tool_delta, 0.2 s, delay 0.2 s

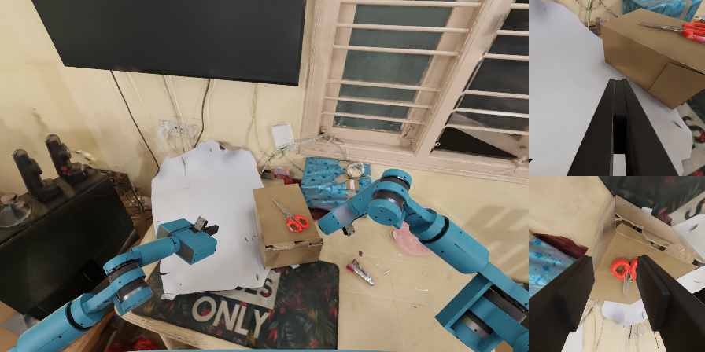R 192 611 477, -24 91 35, -81 0 -58, 34. L -157 640 479, 48 53 69, 82 0 -57, 0. Base. Camera 831, 0 66 75, 100 0 0

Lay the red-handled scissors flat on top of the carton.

R541488475500500501501 L500500500 B500500499
